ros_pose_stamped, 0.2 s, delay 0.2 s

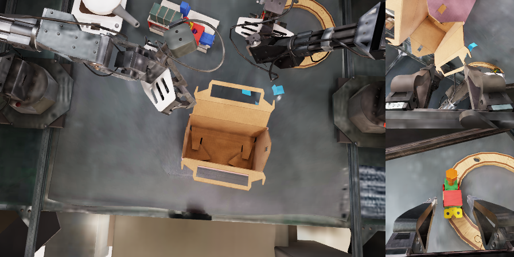R 251 -174 50, 75 -21 -62, -28 -96 -1, 48. L -49 37 262, -2 -65 -76, 84 40 -36, 46. Camera -259 20 928, 20 0 -98, 6 -100 1
right_pose: {position: {x: 0.2510, y: -0.1741, z: 0.0497}, orientation: {x: 0.891, y: -0.129, z: 0.432, w: 0.056}}
right_gripper: {position: 0.0483}
left_pose: {position: {x: -0.0491, y: 0.0371, z: 0.2620}, orientation: {x: 0.456, y: 0.821, z: -0.307, w: 0.156}}
left_gripper: {position: 0.0463}

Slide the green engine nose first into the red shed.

right_pose: {position: {x: 0.2514, y: -0.1708, z: 0.0712}, orientation: {x: 0.891, y: -0.130, z: 0.431, w: 0.055}}
right_gripper: {position: 0.0000}
left_pose: {position: {x: -0.0096, y: 0.0365, z: 0.2432}, orientation: {x: 0.309, y: 0.901, z: -0.286, w: 0.101}}
left_gripper: {position: 0.0452}
